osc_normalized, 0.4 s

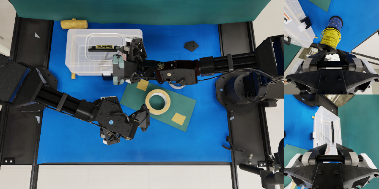R 92 68 200, 50 64 -58, 77 -2 64, 34. L -130 133 168, 21 53 -82, -96 -5 -28, 42. Camera -175 10 793, 20 -4 -98, 0 -100 4

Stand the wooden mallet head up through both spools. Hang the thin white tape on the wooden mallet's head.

[0.007, -0.315, -0.015, 0.000, 0.224, -0.224, -0.12, -0.028, -0.009, 0.188, -0.007, -0.003, 0.000, -0.38]
